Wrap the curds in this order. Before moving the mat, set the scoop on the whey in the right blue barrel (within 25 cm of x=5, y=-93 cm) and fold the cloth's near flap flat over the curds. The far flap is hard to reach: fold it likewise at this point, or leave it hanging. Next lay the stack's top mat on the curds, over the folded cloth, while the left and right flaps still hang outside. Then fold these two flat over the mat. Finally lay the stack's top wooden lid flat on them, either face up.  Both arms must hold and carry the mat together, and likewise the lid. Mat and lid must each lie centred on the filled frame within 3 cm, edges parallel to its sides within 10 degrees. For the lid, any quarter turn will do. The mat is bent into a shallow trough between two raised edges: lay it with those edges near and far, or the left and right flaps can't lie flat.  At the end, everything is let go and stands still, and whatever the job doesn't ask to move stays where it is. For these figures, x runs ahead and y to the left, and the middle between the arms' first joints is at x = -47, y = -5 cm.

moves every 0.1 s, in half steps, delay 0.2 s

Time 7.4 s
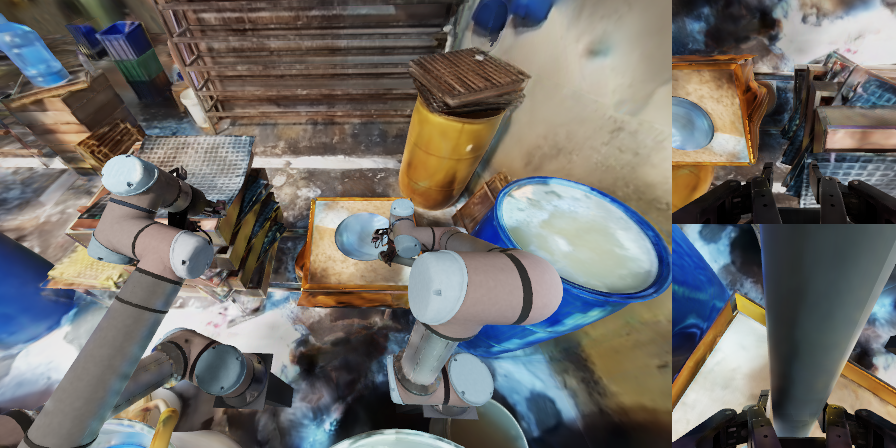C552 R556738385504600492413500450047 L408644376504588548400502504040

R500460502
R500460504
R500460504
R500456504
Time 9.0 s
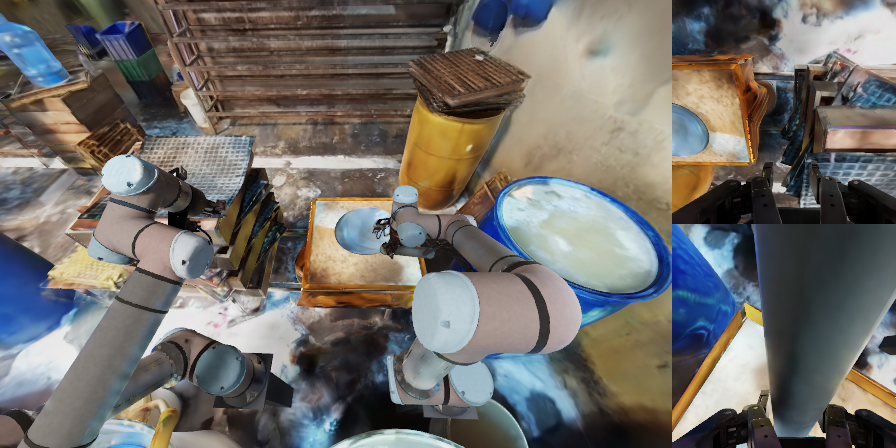C552 R556723386504600493413500450047 L408644376504588548400502504040

R562446526500500502490
R629382542502500504490
R705310543504500506490
R681330532504500506490
R725284507506502506490
R670336493504500506490
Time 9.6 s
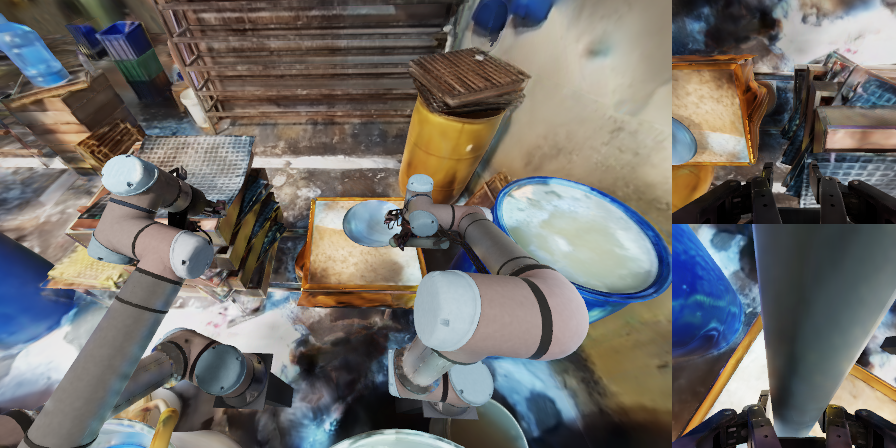C552 R569711390503600493413499450047 L408644376504588548400502504040

R704292461506502506490
R654340462
R678300428506500504490
R630348437
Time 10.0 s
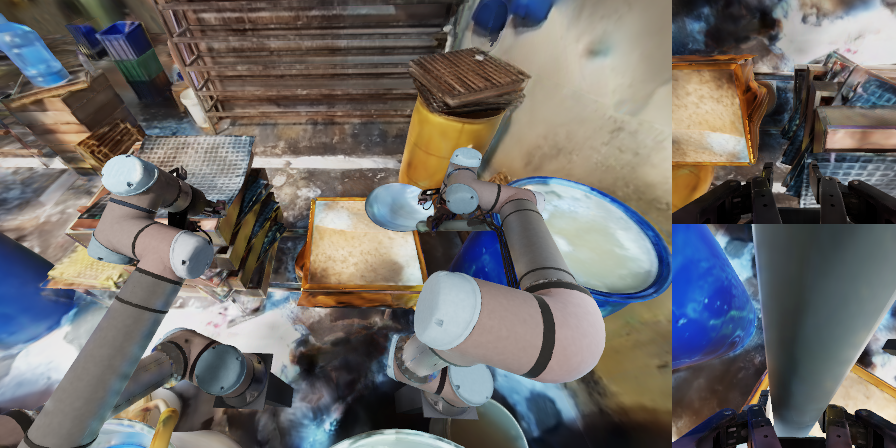C552 R593689390501600496413499451047 L408644376504588548400502504040

R638324409506500502490
R625326396
R604346401
R571388423
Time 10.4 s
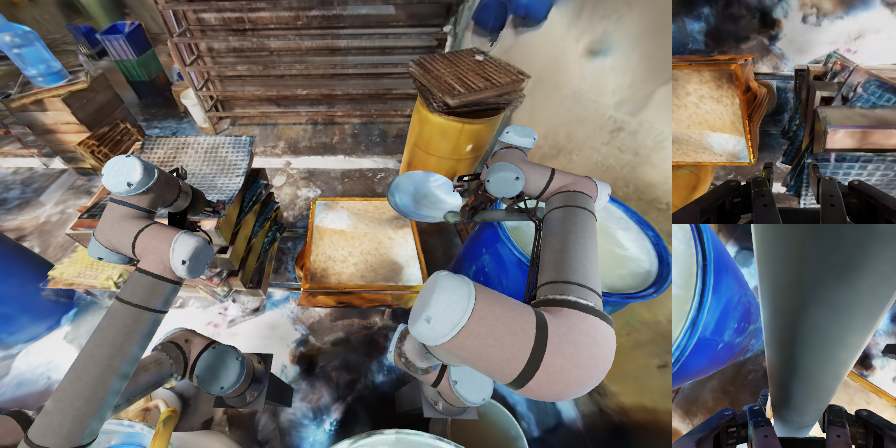C552 R612668383500600498413499451047 L408644376504588548400502504040

R541430449
R520464473
R509482485
R504492494
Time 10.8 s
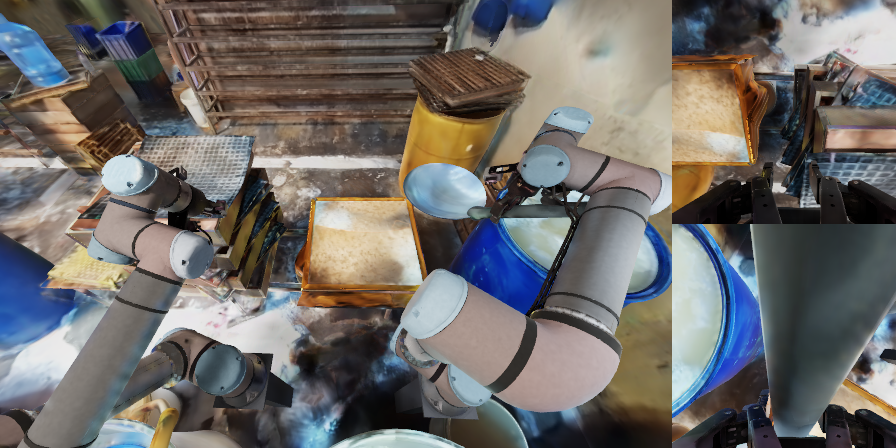C552 R622653373500600499413499451047 L408644376504588548400502504040

R502498498
R500500500
hold
R498504502
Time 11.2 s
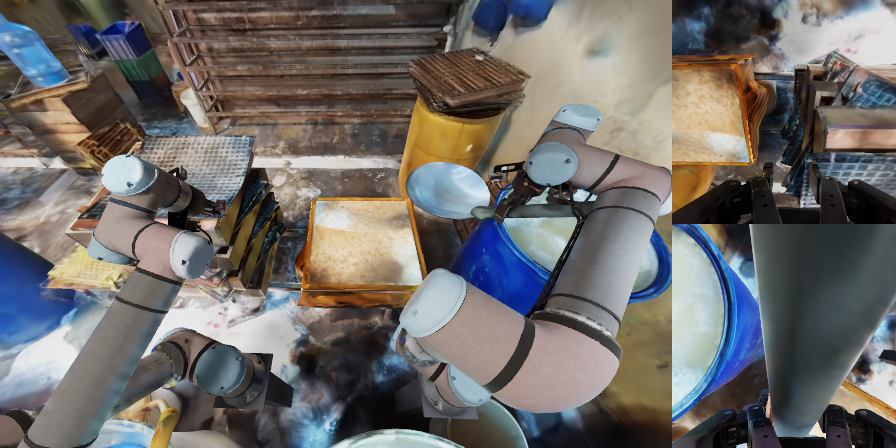C552 R623651371499600499413499451047 L408644376504588548400502504040

R498504502
R498504502
R498502502
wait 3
R522500505502502500490
R585498518502506500490
R682496528502514500490
R793498529502522498490
R760500521500520498490
R701502509500516498490
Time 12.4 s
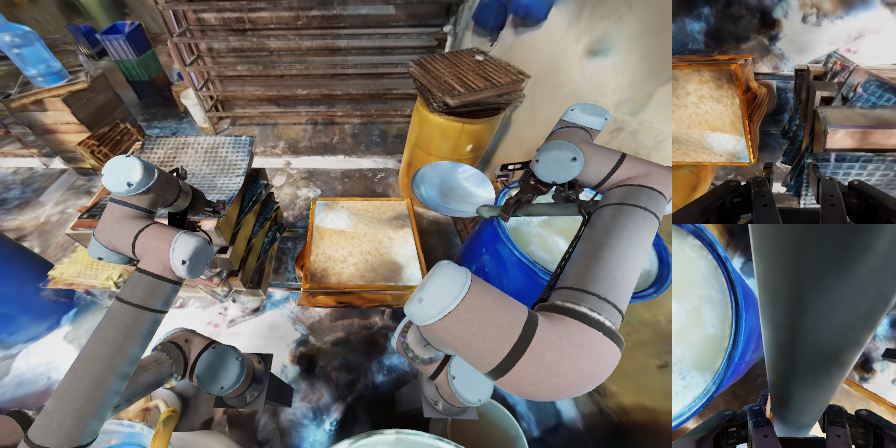C552 R632651374499600500412499453047 L408644376504588548400502504040

R758514485500520500490
R699512483500516500490
R793530449500522500490
R735526452500518500490
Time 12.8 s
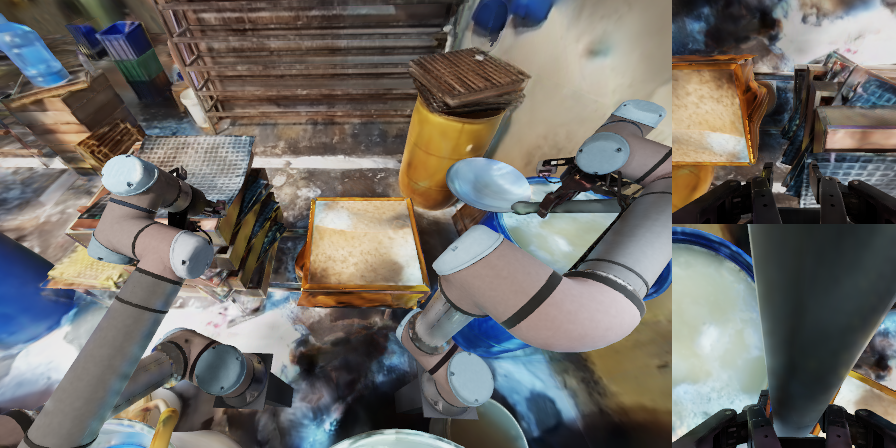C552 R661652376500600500408500460047 L408644376504588548400502504040

R803544412500522500490
R734536424500518500490
R771552388500520500490
R702540408500516498490
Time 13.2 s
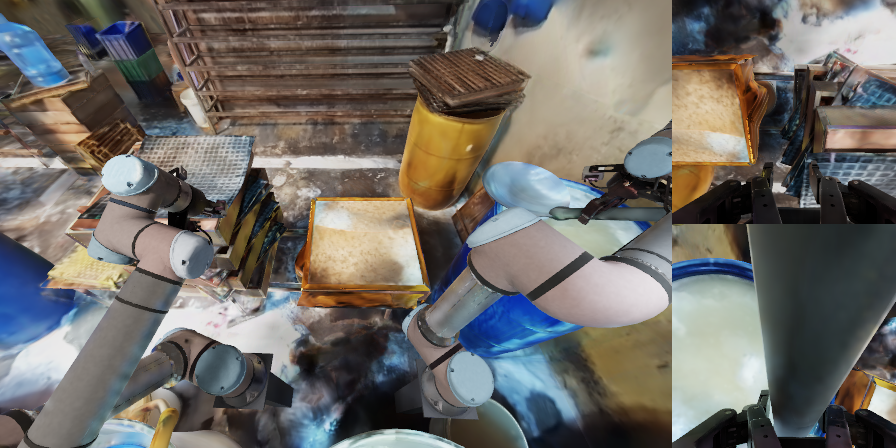C552 R692655370499600500405499468047 L408644376504588548400502504040

R709548388500516498490
R674544398500514498490
R629532419500510500490
R583522444500506500490
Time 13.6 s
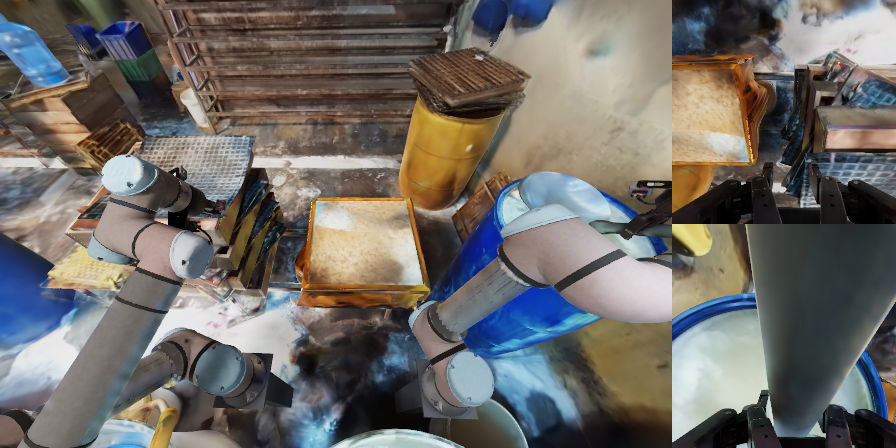C552 R720661359500600500403500475047 L408644376504588548400502504040

R546510467
R523504482
R511500491
R508498493
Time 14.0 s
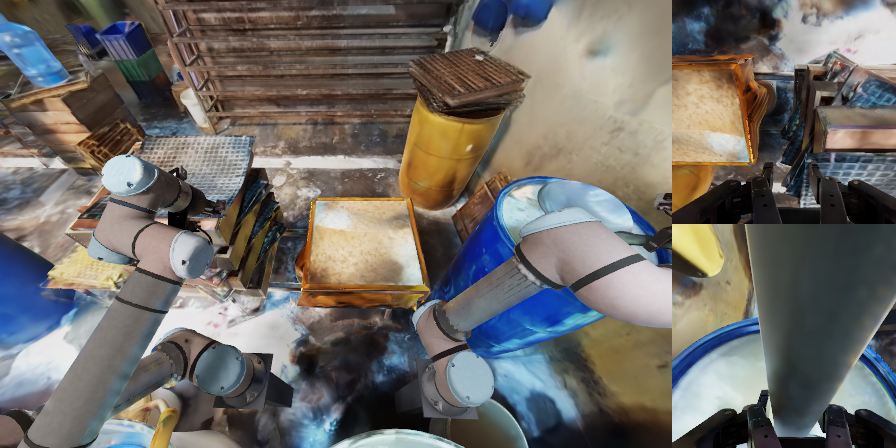C552 R732664351500600500402500478047 L408644376504588548400502504040

R504498496
hold
hold
hold
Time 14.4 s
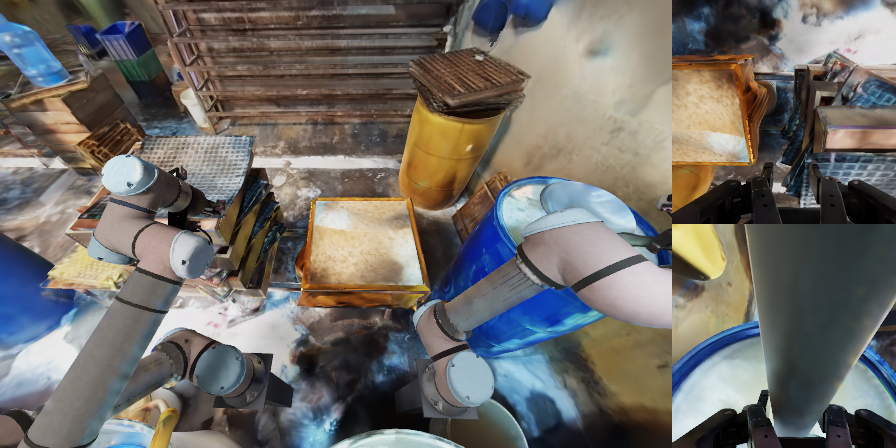C552 R733664350500600500402500478047 L408644376504588548400502504040

hold
R498508502
R498516502
R498524502
R500528502
R498526502
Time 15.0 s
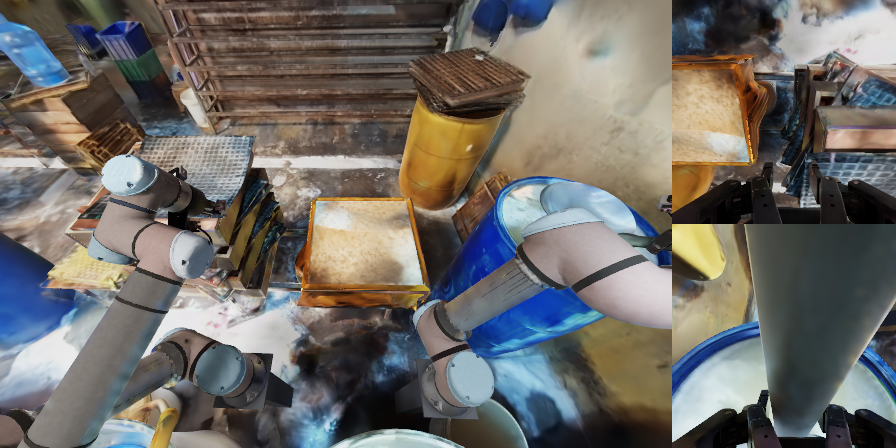C552 R733665350499600500402499478047 L408644376504588548400502504040

R498524502
R498522502
R498520502
R498518502
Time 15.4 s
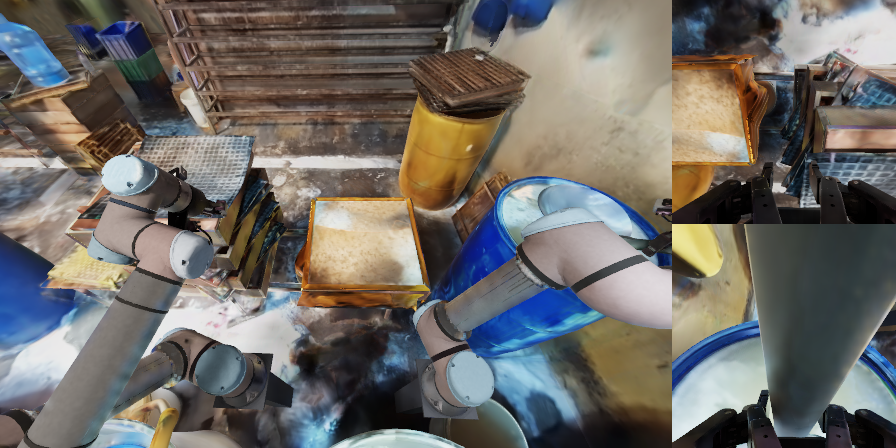C552 R733669350499600500402499478047 L408644376504588548400502504040

R498516502
R498514502
R498512502
R498510502
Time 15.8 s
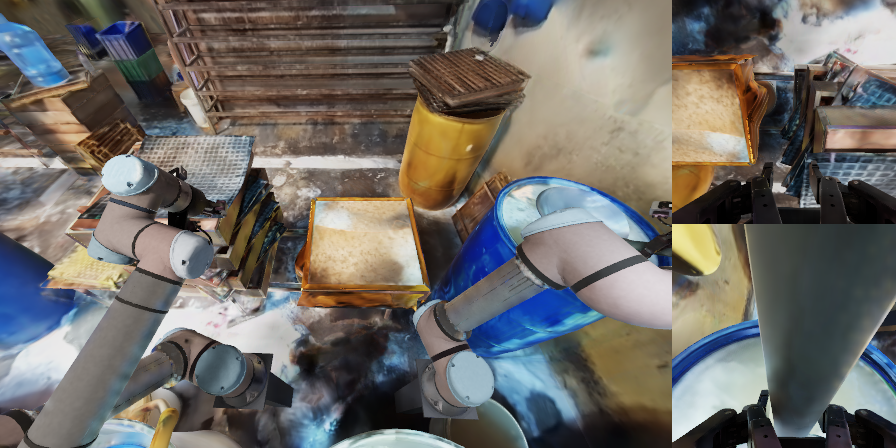C552 R733671350499600500402499478047 L408644376504588548400502504040

R498510502
R498508502
R498508502
R498506502
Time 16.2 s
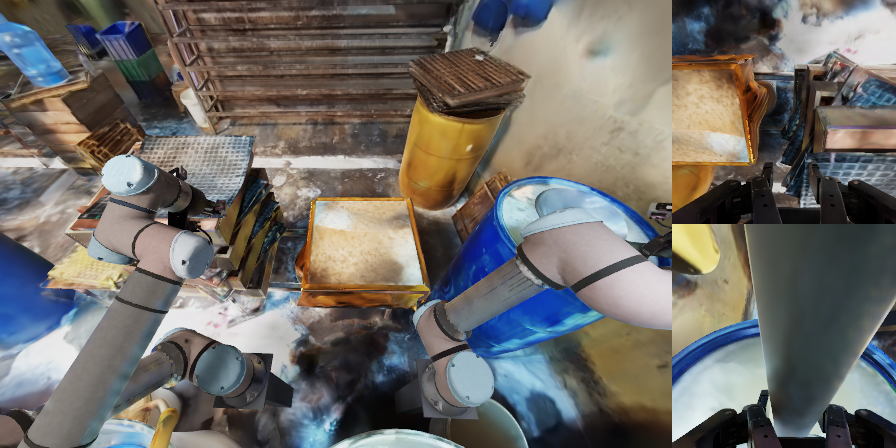C552 R733673350499600500402499478047 L408644376504588548400502504040

R498506502
R498506502
R500506502
R500506502
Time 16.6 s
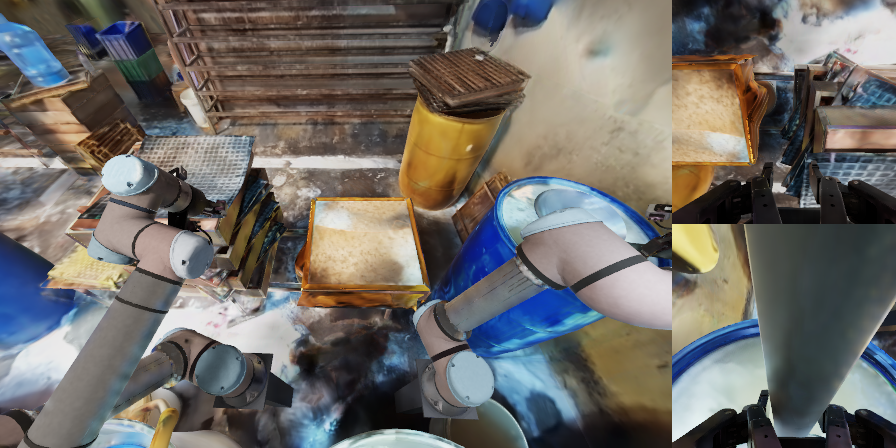C552 R733674350499600500402499478047 L408644376504588548400502504040

R500506502
R498508502
R498508502
R498508500
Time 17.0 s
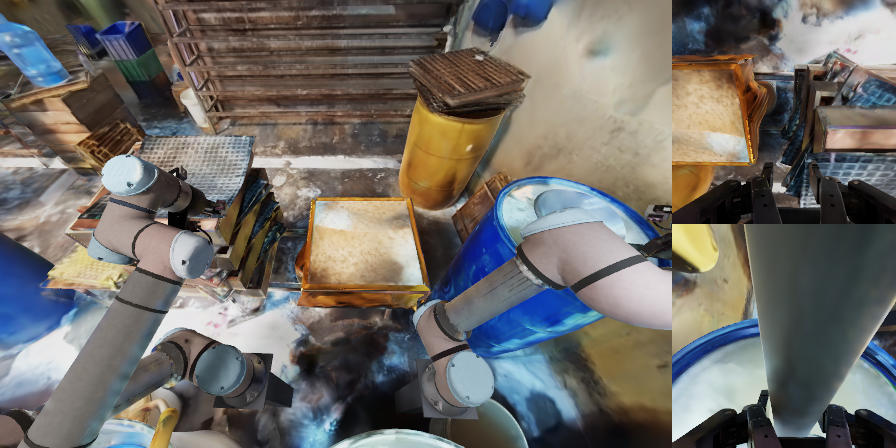C552 R733675350499600500402499478047 L408644376504588548400502504040

R498504502
hold
hold
hold
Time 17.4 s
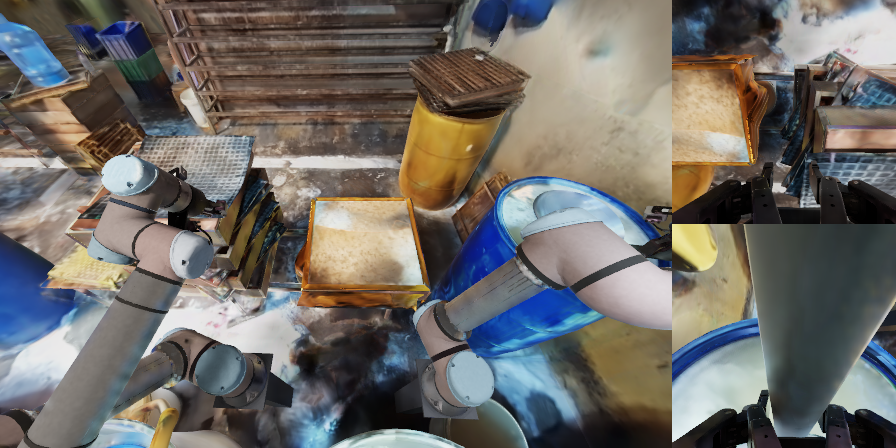C552 R733676350499600500402499478047 L408644376504588548400502504040

hold
R498498502500500500540
R500500500500500500540
R500500500500500500540
R500500500500500500540
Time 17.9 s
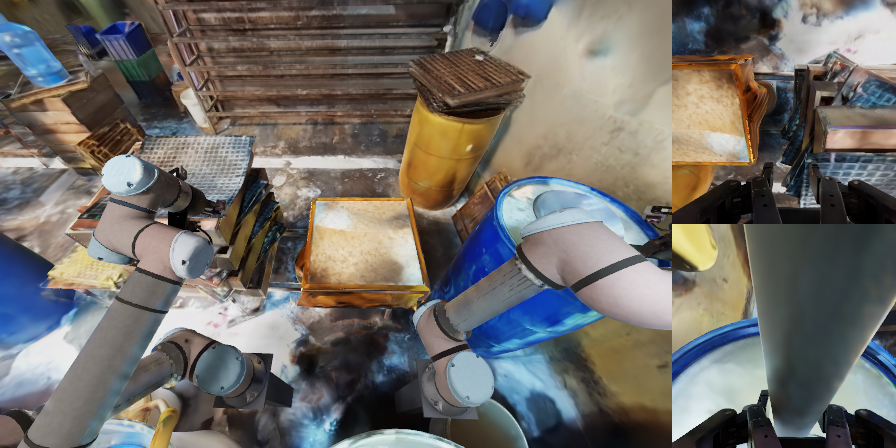C552 R733676350500600500402500478047 L408644376504588548400502504040

R500500498500500500537
R500502498500500500520
R500502498500500500505
hold
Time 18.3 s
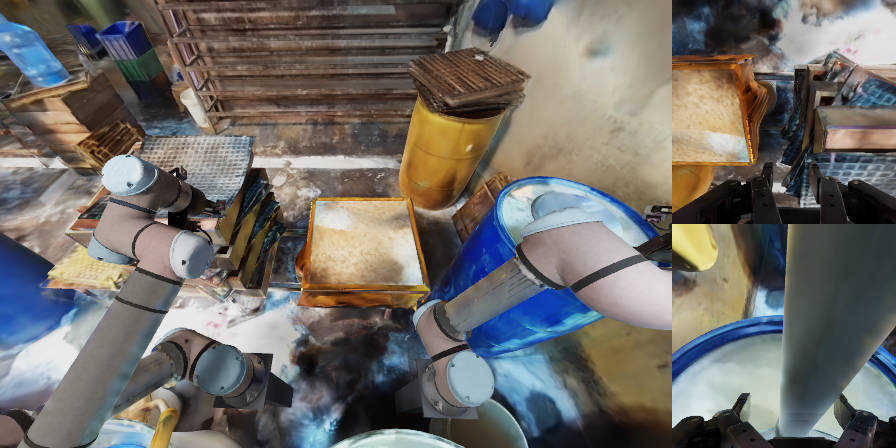C552 R733676350500600500402500478085 L408644376504588548400502504040

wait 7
R498488506
R499476510
R497466514
R495460518
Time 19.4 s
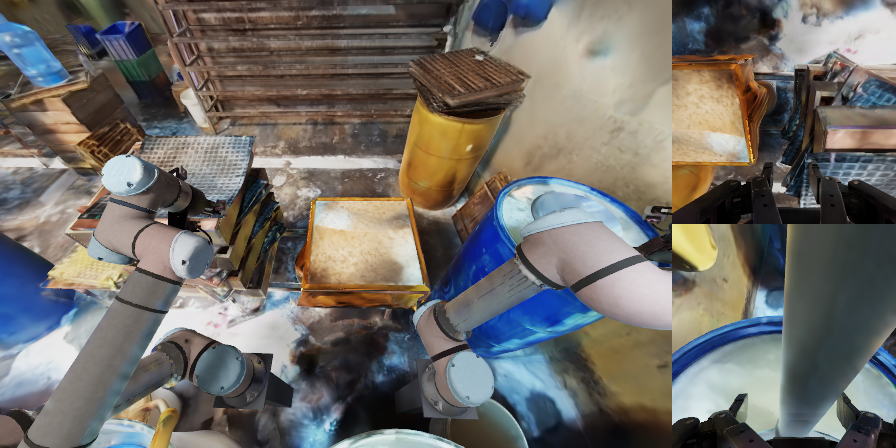C552 R733676350500600500402500478088 L408644376504588548400502504040

R493458520
R493458522
R493460520
R495460520
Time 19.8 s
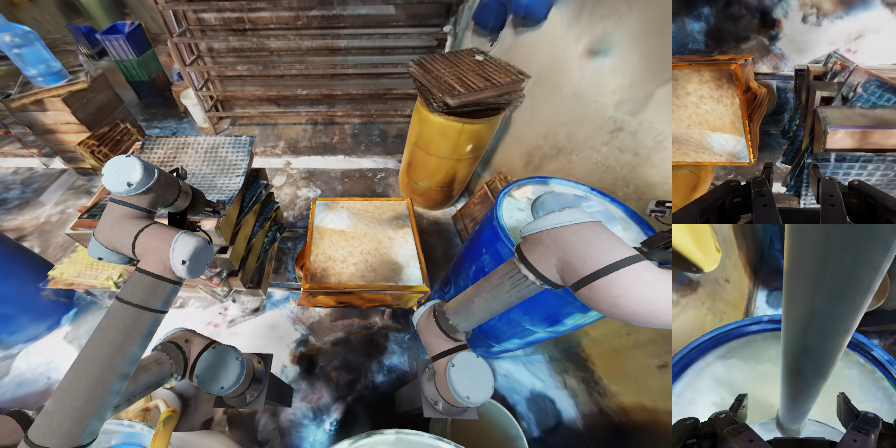C552 R733671352500600500402500478088 L408644376504588548400502504040

R495460520
R495460520
R493458522
R493458522
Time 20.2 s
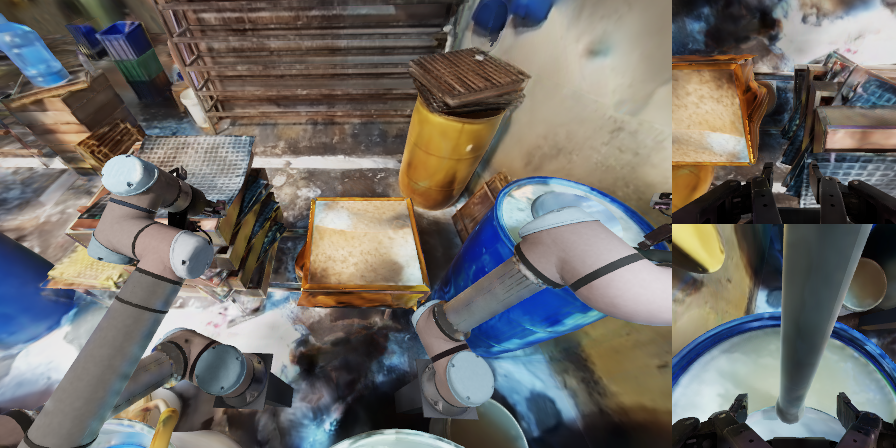C552 R732665354500600500402500478088 L408644376504588548400502504040

R493458522
R493460520
R495472516
R497482512
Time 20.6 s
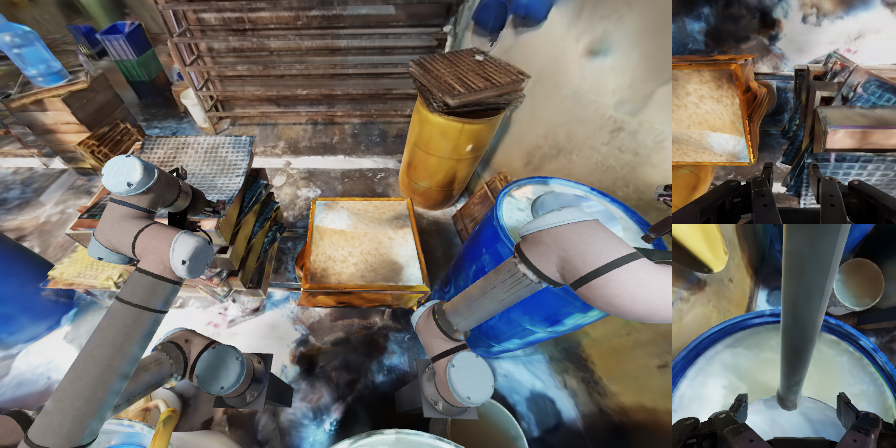C552 R731660356500600500402500478088 L408644376504588548400502504040

R499492508
R498498506
R500500504
R500502504
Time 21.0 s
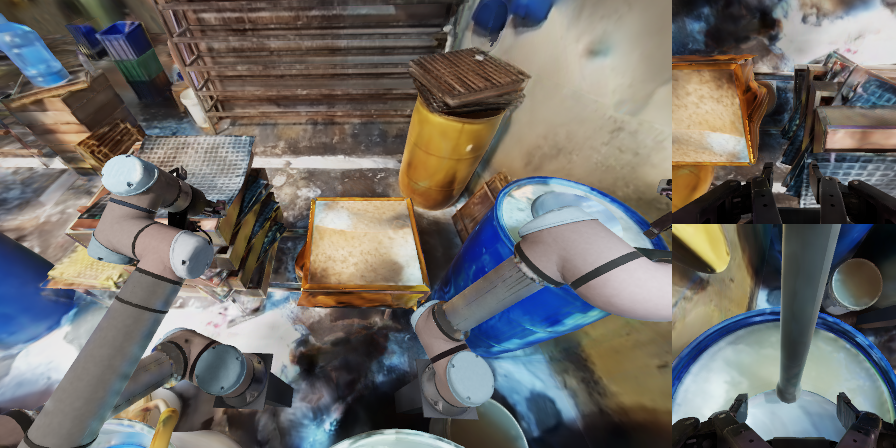C552 R731657357500600500402500478088 L408644376504588548400502504040

R500502504
hold
hold
hold
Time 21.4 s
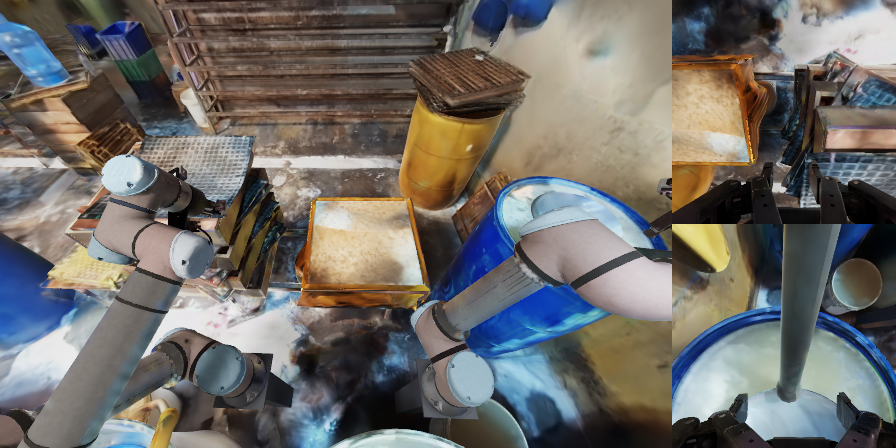C552 R731657358500600500402500478088 L408644376504588548400502504040

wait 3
L500504502
L500516506496500506500
L499536514493502514500
L499560522490502527500
L500582530485504539500
L502600538483506551500
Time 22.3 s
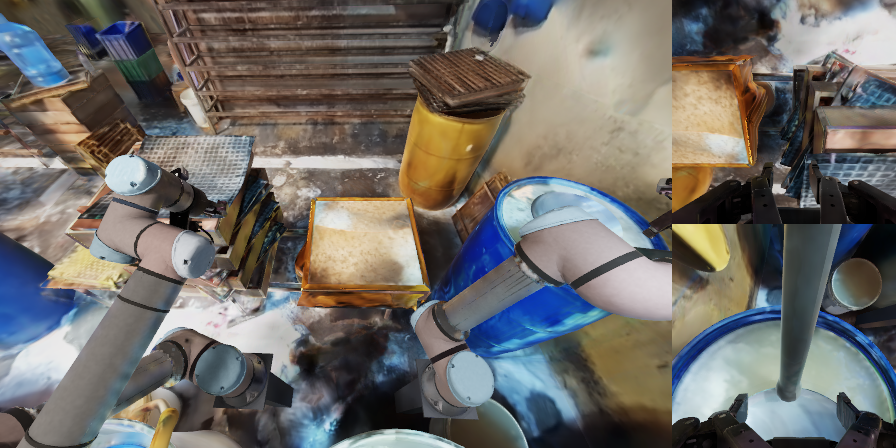C552 R731657358500600500402500478088 L408646377502588547400500504040

L505610546484510563500
L509616551485516575500
L516612559490522587500
L528602566494530595500
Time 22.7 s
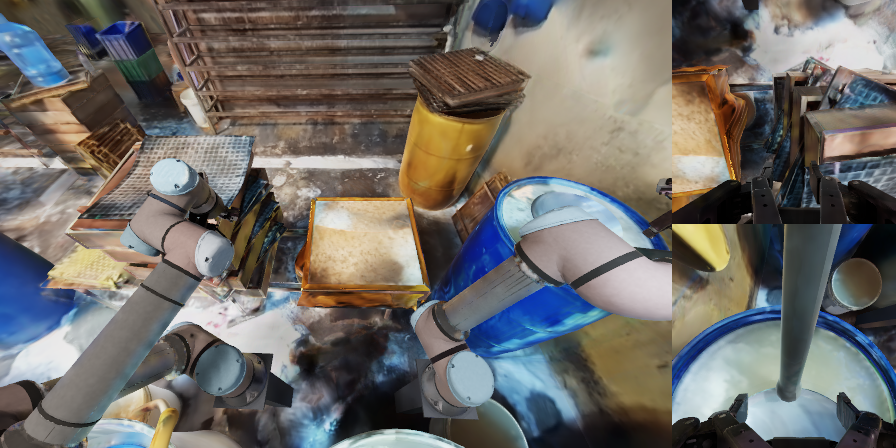C552 R731657358500600500402500478088 L408657381486590541402481507040

L545588573503538602500
L569568578509546608500
L598550582519556611500
L632530582527566612500
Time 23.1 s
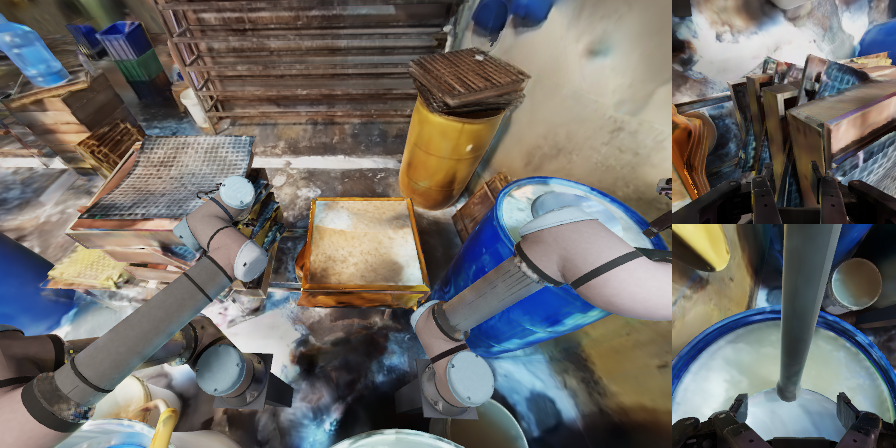C552 R731657358500600500402500478088 L411670389457580541418447519040

L669516577533578610500
L709504566539588608500
L746500548545596601500
L776500524546602595500
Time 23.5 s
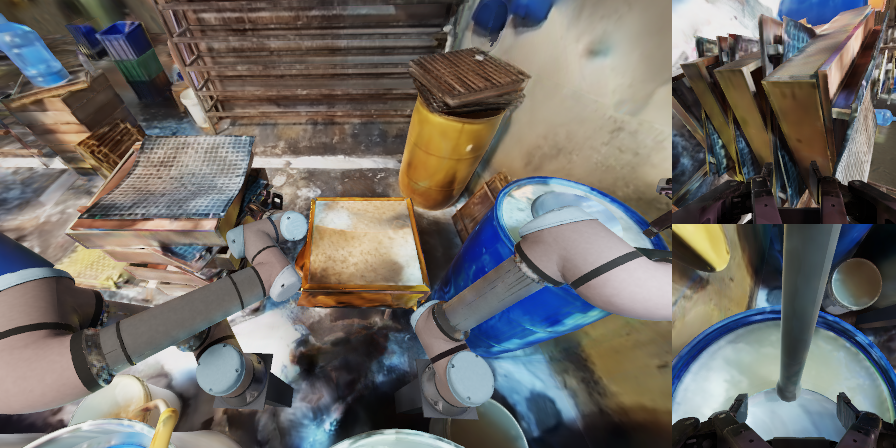C552 R731657358500600500402500478088 L425675399439551561457414528040

L723502507537580570500
L735508484536582562500
L744516460534584558500
L760524435536590556500
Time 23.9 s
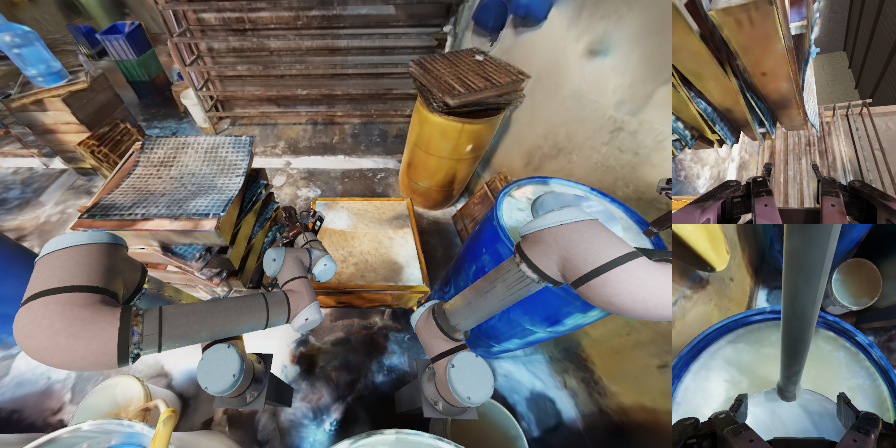C552 R731657358500600500402500478088 L453675403455516588504402520040

L707522440527572544500
L705530422527574540500
L694536409525572538500
L690542397522572537500
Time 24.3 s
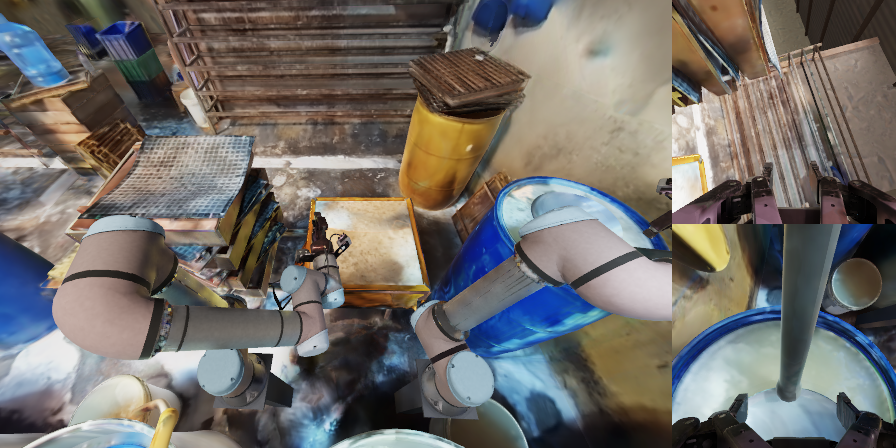C552 R731657358500600500402500478088 L481677398486496599529404500040

L675544394520568533500
L646542402516558527500
L607532423511544519500
L569522447507528514500
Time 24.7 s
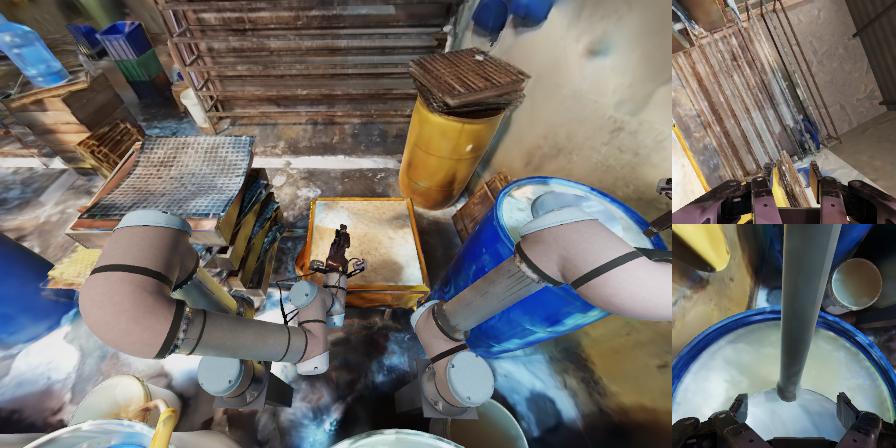C552 R731657358500600500402500478088 L504681387516487598541411481040

L538514467505516508500
L519508483502508504500
L509504491
L506502496
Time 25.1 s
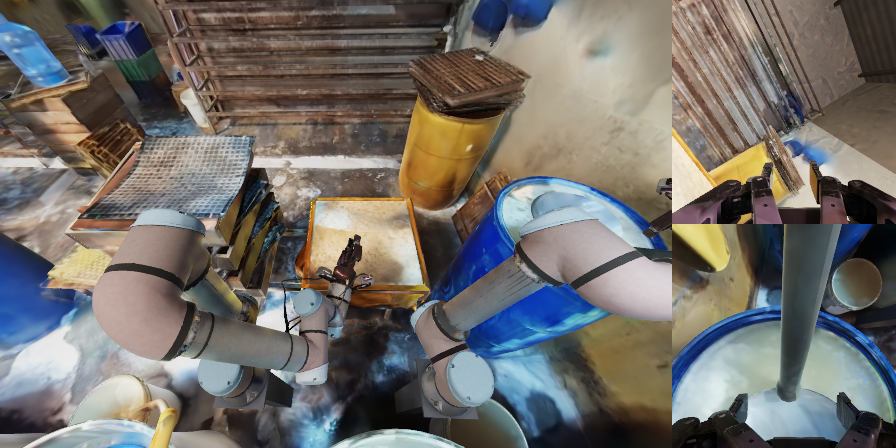C552 R731657358500600500402500478088 L514684380531485594543414472040

L504502498
hold
hold
L510514493503504510500
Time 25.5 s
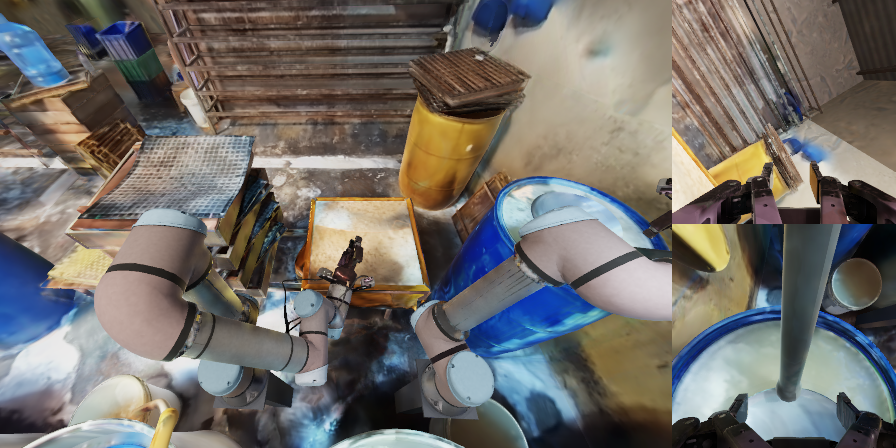C552 R731657358500600500402500478088 L514684379532485594543414471040

L530554474508514534500
L560618444515530569500
L582698404523550609500
L569678415520544597500
L558744384524560625500
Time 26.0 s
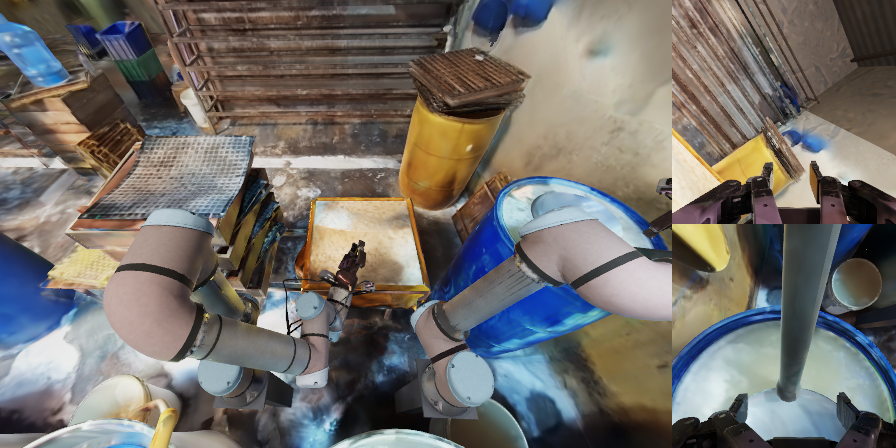C552 R731657358500600500402500478088 L518691376539486591552422466040

L536690409518546595500
L510758379520562623500
L498702406516548593500
L456764379518566623500
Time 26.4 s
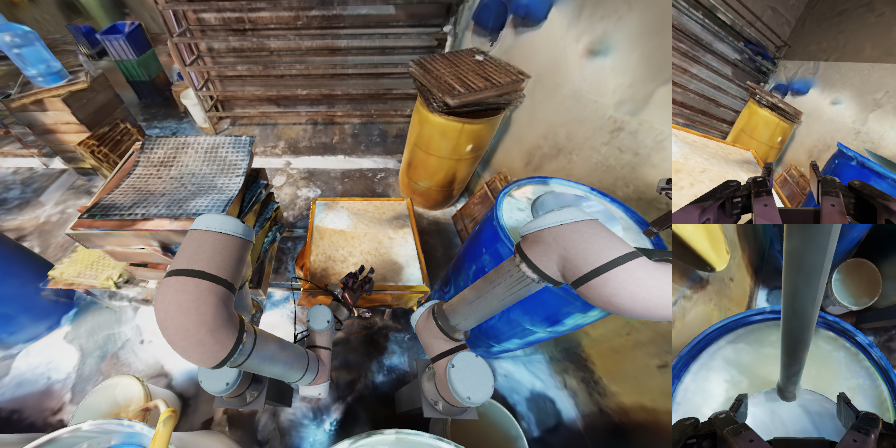C552 R731657358500600500402500478088 L526716364561502579571455446040

L454704407512550593500
L402752386512564619500
L412690414508548592500
L361718403507558612500
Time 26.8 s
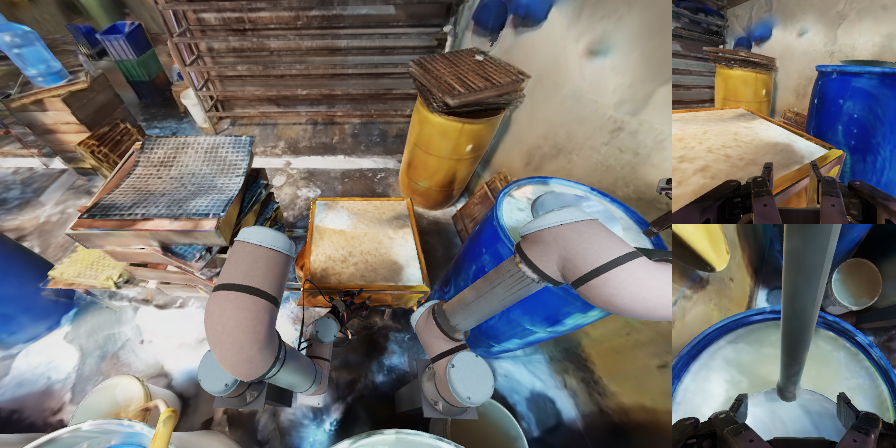C552 R731657358500600500402500478088 L524744351572528564568492427040

L385660429506544584500
L345668426504550596500
L331650435502548594500
L344622446501540582500
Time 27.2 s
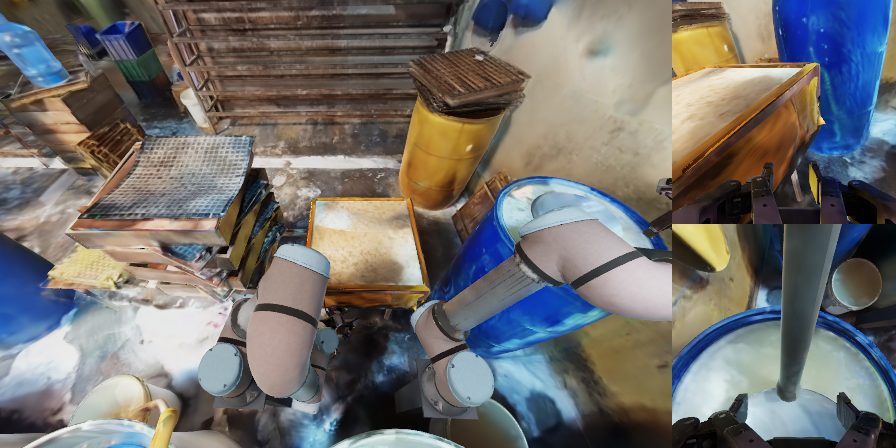C552 R731657358500600500402500478088 L511769340567556549547520414040

L381584464502528560500
L424548479500518536500
L457524491501510520500
L480512495501504508500
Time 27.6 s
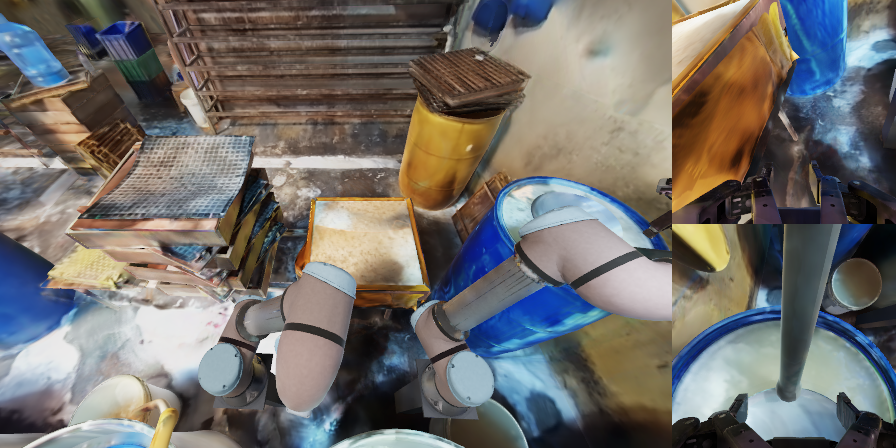C552 R731657358500600500402500478088 L494784333552576540523533408040

L490504499
L496502500
hold
hold
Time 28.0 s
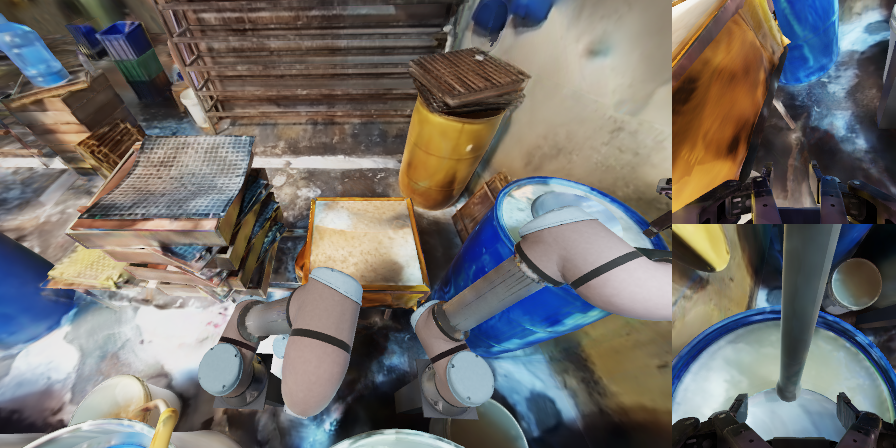C552 R731657358500600500402500478088 L490786332549578538518534408040

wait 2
L500502502498498500500
L500514502494496498500
L498530502486492495500
L498550500475488490500
L498566502465482484500
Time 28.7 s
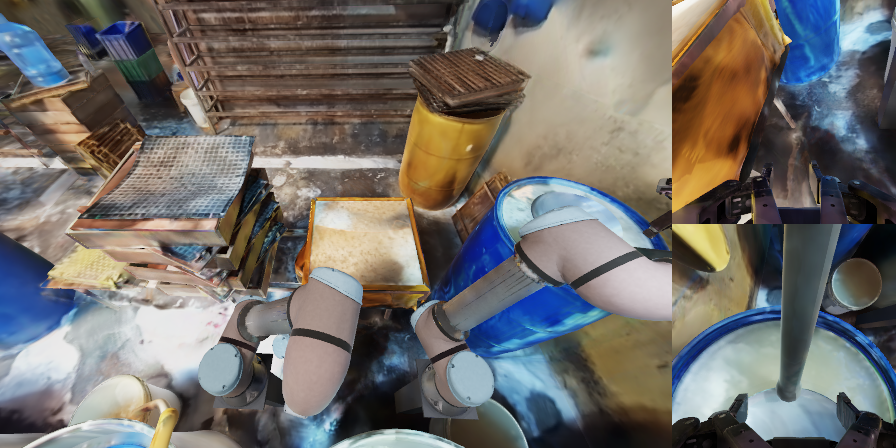C552 R731657358500600500402500478088 L490787332549579538519533408040

L500576506456478477500
L503582512452476469500
L507580520449476459500
L508574532451476451500
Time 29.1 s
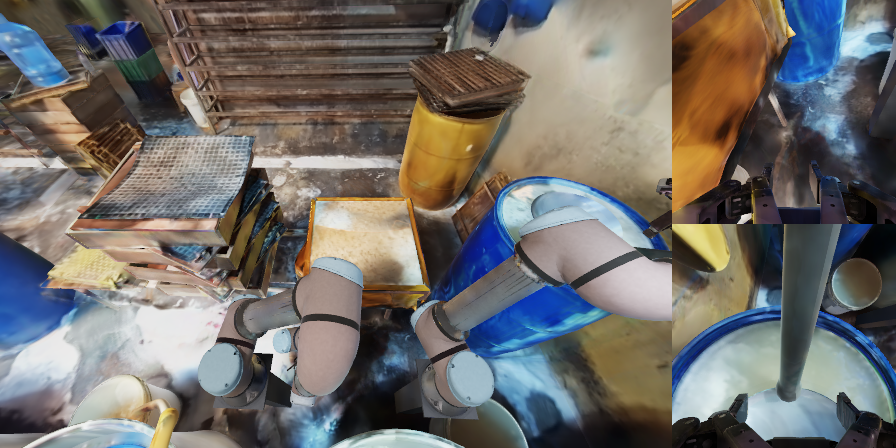C552 R731657358500600500402500478088 L489794333551580531527520406040

L507562542454476445500
L500548554462478438500
L488532563470480434500
L475518570478482433500
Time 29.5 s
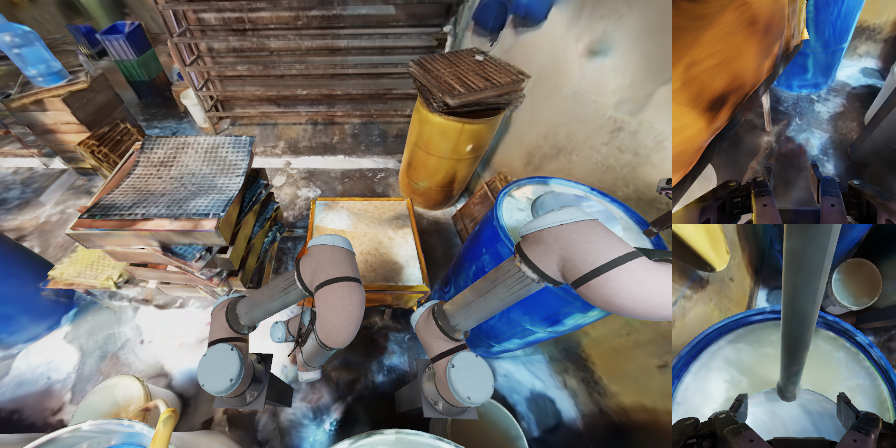C552 R731657358500600500402500478088 L490804336563575521538494408040

L461506571488486433500
L446496568496488436500
L434490560504490440500
L425486549511492447500
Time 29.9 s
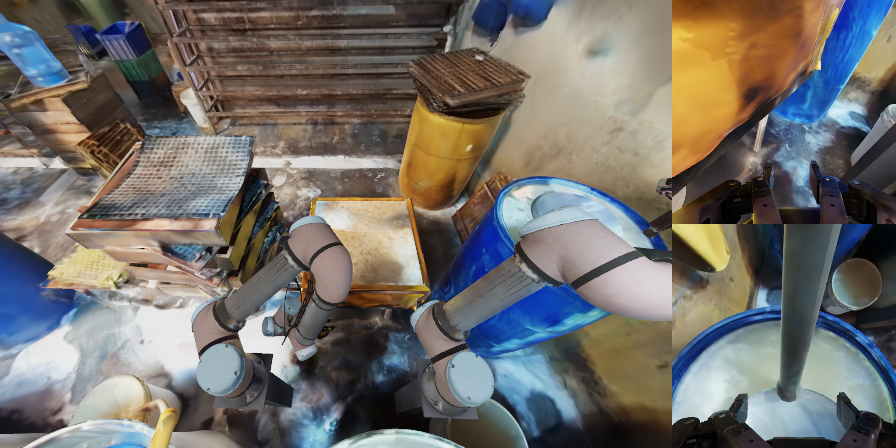C552 R731657358500600500402500478088 L488807344579558519541472413040

L424484537515494455500
L427486525518496463500
L437488514516496471500
L452492507513498479500
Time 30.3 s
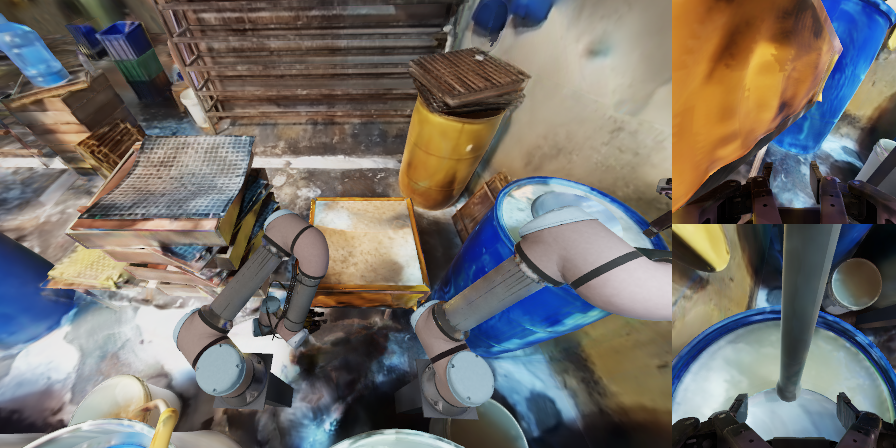C552 R731657358500600500402500478088 L480805351590537524538465414040

L470496502509500487500
L482498501506500494500
L492500501
hold
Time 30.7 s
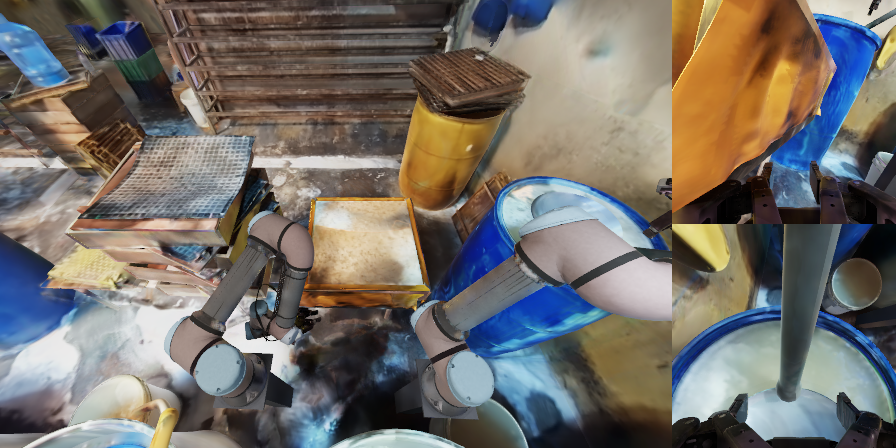C552 R731657358500600500402500478088 L474804352592527527535467413040

hold
hold
hold
R500500500500500500460 L508492505505496492500
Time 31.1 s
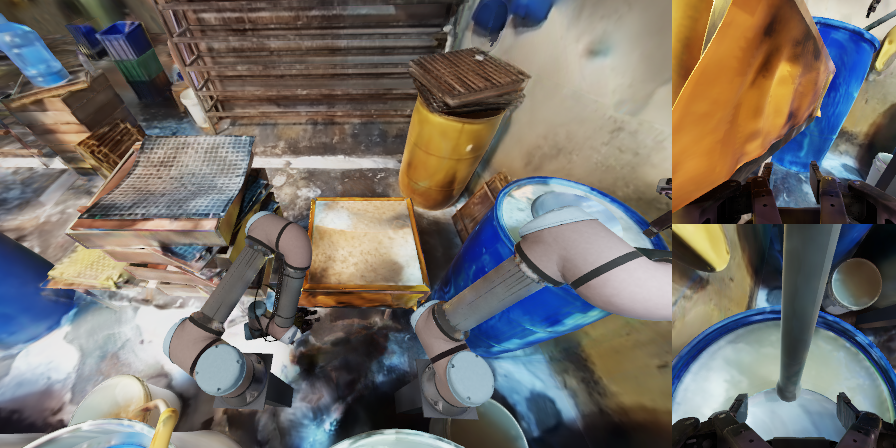C552 R731657358500600500402500478088 L473804352593526528535467412040

R500500500500500500460 L517486513511492485500
R500500500500500500460 L523478519517488477500
L521480519515490479500
R500500500500500500467 L523476521517488477500
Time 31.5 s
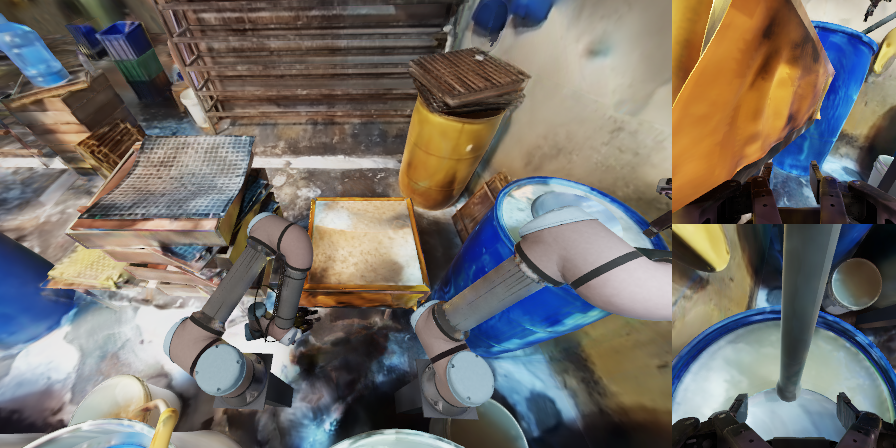C552 R731657358500600500402500478081 L474804353593523529535468412040

R500500500500500500482 L526474522516488475500
R500500500500500500493 L528474524518486473500
R500500500500500500493 L523476521517488477500
L523476521517488477500
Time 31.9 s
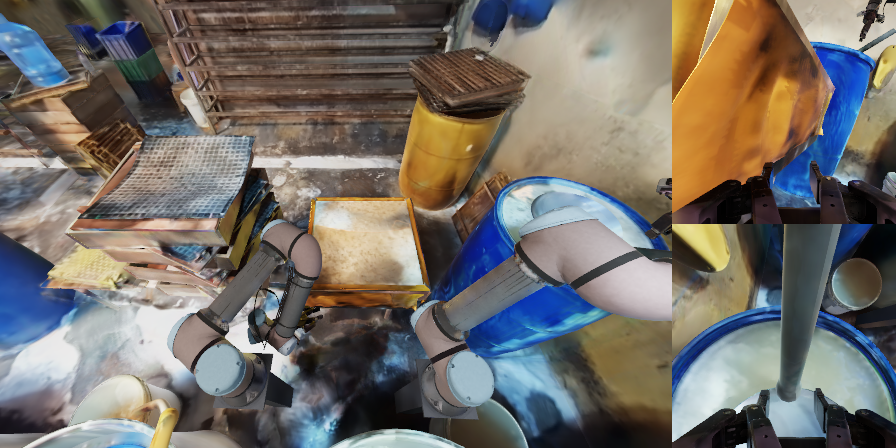C552 R731657358500600500402500478045 L477801355593511535537471411040

L523478521517488477500
L523478521517488477500
L521478521517488477500
L519482517513490481500
